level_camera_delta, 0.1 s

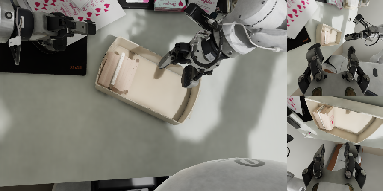R 212 717 195, -48 85 -21, 86 40 -33, 65. L -3 656 249, 80 58 14, 59 -81 -5, 79. Camera 876, 19 96 18, 98 -20 0

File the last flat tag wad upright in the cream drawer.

R534483502500501508514 L500500500500500500499
